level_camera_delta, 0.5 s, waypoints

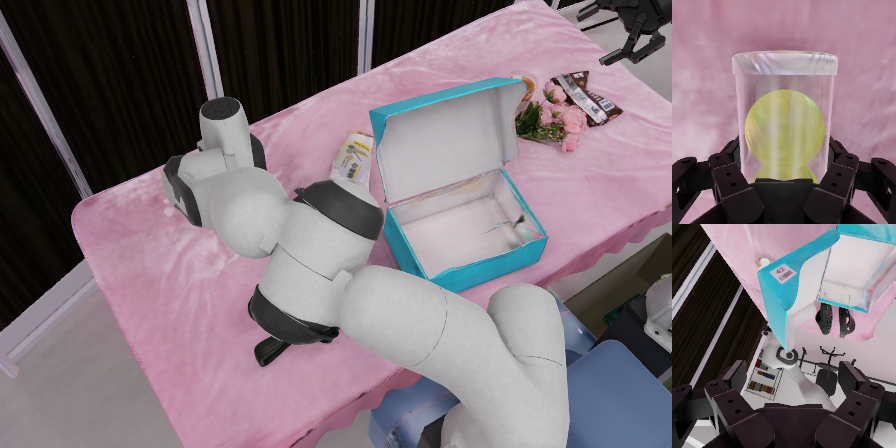R 449 793 912, -84 53 -15, 34 29 -89, 85. L -203 1183 810, 0 100 0, 79 -1 61, 69. Camera 1213, 0 84 55, 100 0 0

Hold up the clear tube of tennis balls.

R492500494500500500501 L501487497500500500459
